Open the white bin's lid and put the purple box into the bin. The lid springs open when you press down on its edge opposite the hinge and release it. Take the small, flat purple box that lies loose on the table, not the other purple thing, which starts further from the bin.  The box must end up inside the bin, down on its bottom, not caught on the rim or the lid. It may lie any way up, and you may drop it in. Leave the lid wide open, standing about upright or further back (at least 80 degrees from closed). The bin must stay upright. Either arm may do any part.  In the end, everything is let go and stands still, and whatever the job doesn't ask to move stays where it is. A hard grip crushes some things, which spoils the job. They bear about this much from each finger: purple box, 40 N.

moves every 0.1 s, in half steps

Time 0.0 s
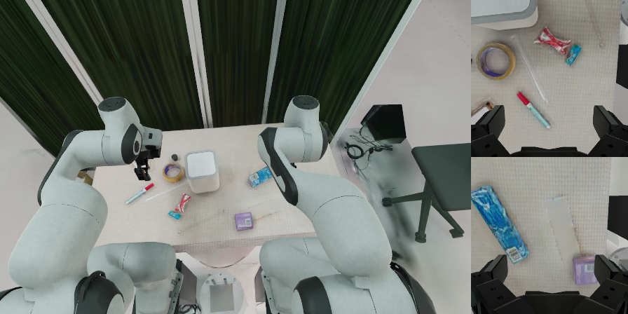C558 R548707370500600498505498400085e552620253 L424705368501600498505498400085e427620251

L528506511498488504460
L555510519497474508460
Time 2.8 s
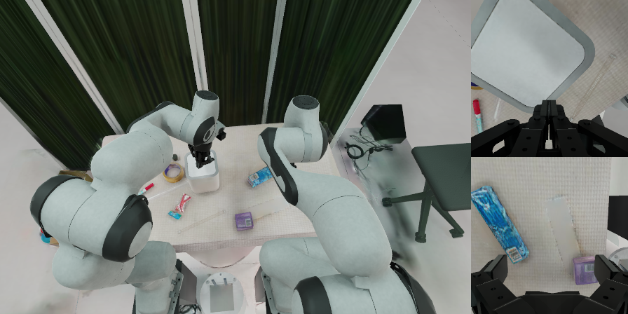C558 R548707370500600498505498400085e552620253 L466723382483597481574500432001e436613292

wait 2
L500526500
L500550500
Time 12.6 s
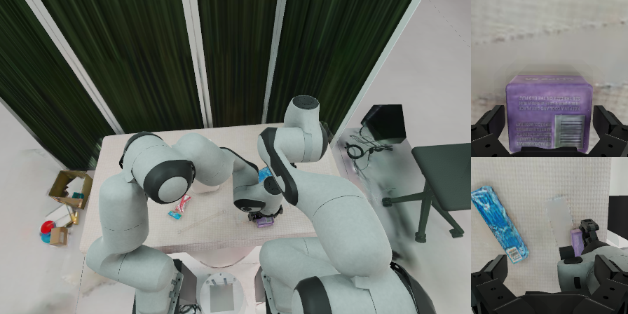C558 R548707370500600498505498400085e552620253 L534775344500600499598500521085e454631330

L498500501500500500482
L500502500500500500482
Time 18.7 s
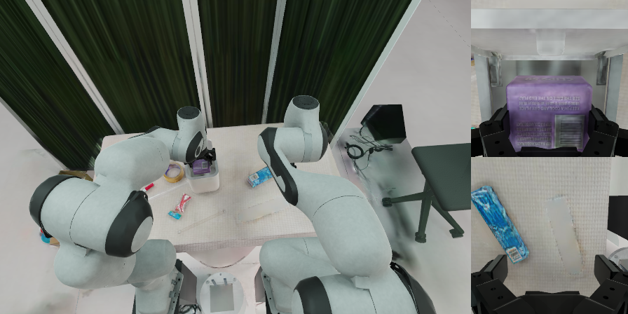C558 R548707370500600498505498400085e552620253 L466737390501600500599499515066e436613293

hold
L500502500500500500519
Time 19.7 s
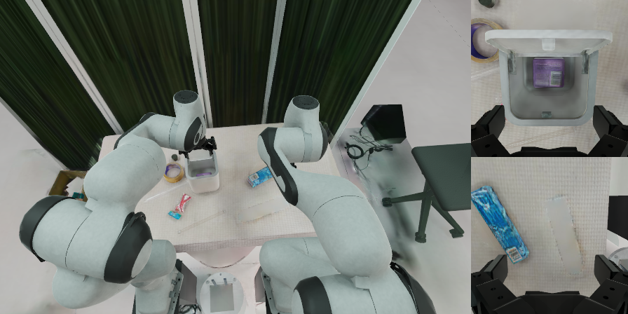C558 R548707370500600498505498400085e552620253 L466716391500600501599500515085e437613281

L499422496
L502460496
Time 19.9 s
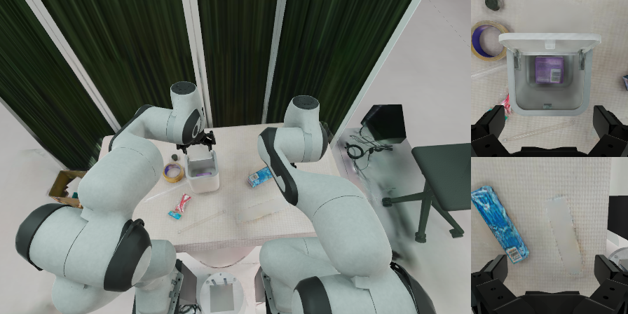C558 R548707370500600498505498400085e552620253 L466709391500600501599500515085e437613279

L502490496
L502508496
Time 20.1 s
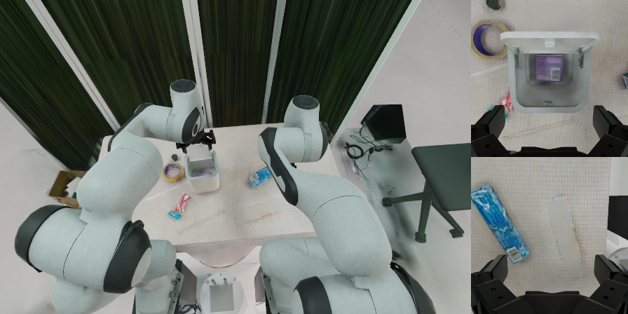C558 R548707370500600498505498400085e552620253 L466709390500600500599500515085e437613278

L502504499
hold
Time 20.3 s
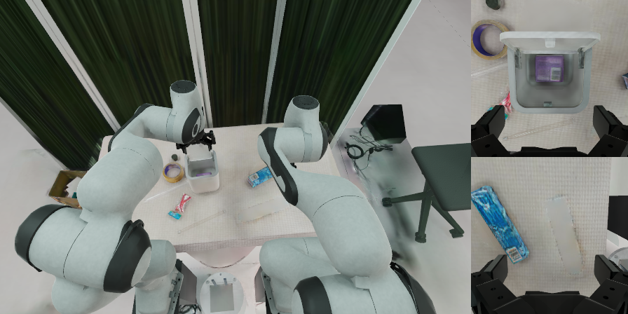C558 R548707370500600498505498400085e552620253 L466709391500600500599500515085e437613278

hold
hold
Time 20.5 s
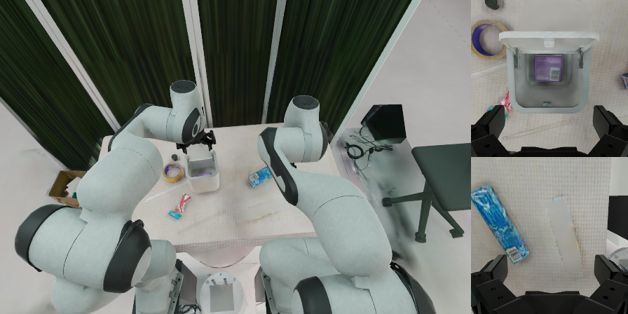C558 R548707370500600498505498400085e552620253 L466709391501600500599499515085e437613278

hold
hold
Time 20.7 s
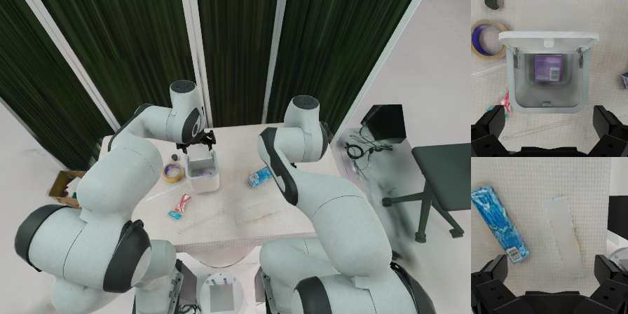C558 R548707370500600498505498400085e552620253 L466709391501600500599499515085e437613278

hold
hold
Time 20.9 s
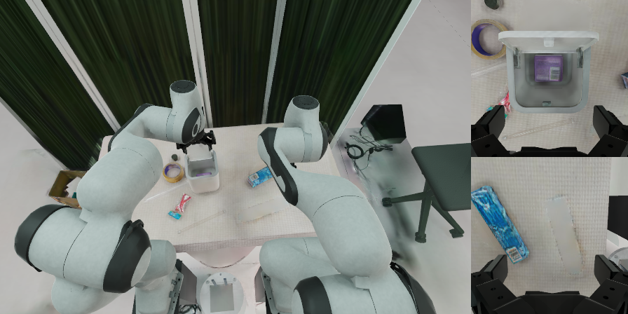C558 R548707370500600498505498400085e552620253 L466709390501600500599499515085e437613278

hold
hold
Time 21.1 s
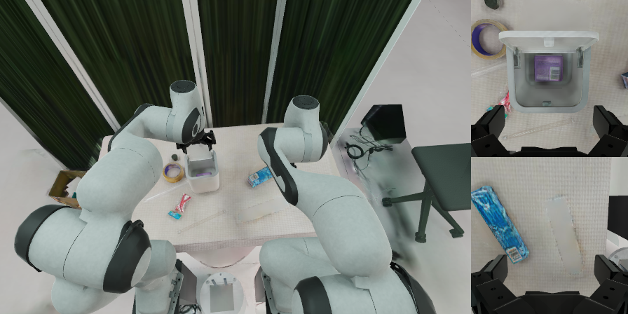C558 R548707370500600498505498400085e552620253 L466709390501600500599499515085e437613278

hold
hold
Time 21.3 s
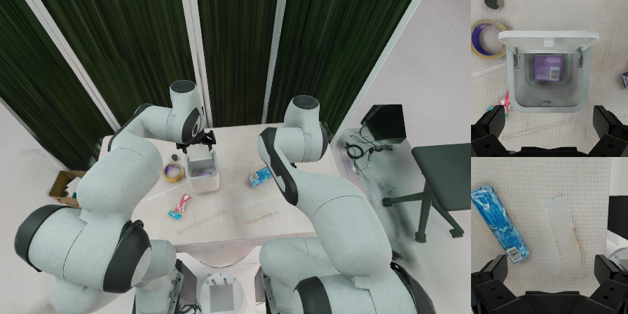C558 R548707370500600498505498400085e552620253 L466709390501600500599499515085e437613278

hold
hold
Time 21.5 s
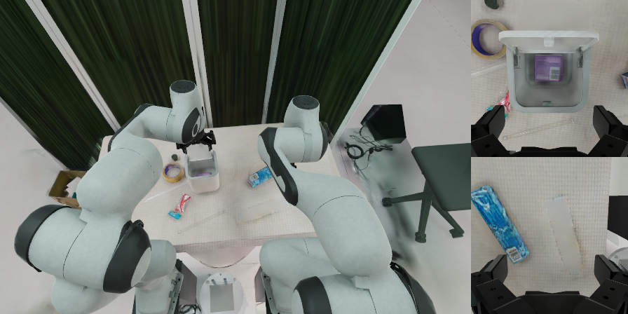C558 R548707370500600498505498400085e552620253 L466709390501600500599499515085e437613278

done
